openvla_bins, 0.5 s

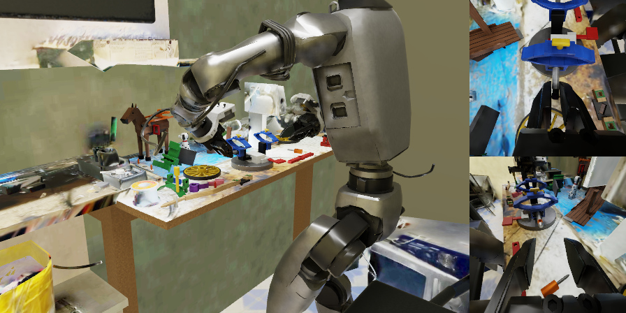R 144 -54 1042, -84 43 -35, -48 -24 85, 37. L -16 -6 911, 52 54 66, 67 22 -71, 10. Camera 302, 0 -96 -29

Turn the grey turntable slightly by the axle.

128 128 128 128 128 128 116 133 129 124 128 103 121 30
